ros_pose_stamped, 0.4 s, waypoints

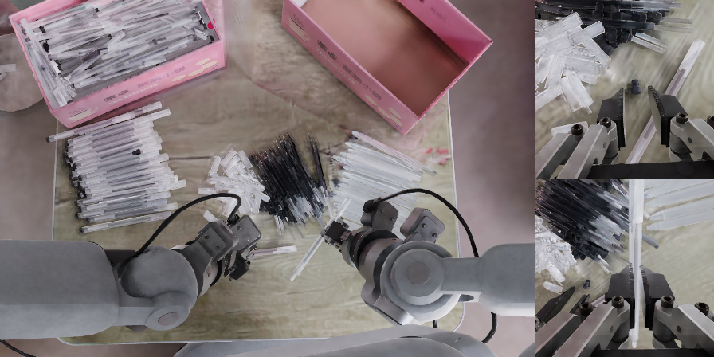R 218 -85 69, 27 26 -93, -65 -66 -38, 9. L 238 36 25, 21 -37 -90, -86 -50 0, 20. Camera 139 20 1204, 16 -3 -99, -17 -99 0
right_pose: {position: {x: 0.2175, y: -0.0855, z: 0.0688}, orientation: {x: -0.907, y: 0.375, z: -0.078, w: 0.177}}
right_gripper: {position: 0.0086}
left_pose: {position: {x: 0.2376, y: 0.0364, z: 0.0253}, orientation: {x: 0.846, y: -0.486, z: 0.190, w: 0.111}}
left_gripper: {position: 0.0197}

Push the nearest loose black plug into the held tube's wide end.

right_pose: {position: {x: 0.2178, y: -0.0856, z: 0.0687}, orientation: {x: -0.907, y: 0.374, z: -0.078, w: 0.177}}
right_gripper: {position: 0.0000}
left_pose: {position: {x: 0.2384, y: 0.0361, z: 0.0117}, orientation: {x: 0.846, y: -0.486, z: 0.190, w: 0.109}}
left_gripper: {position: 0.0000}
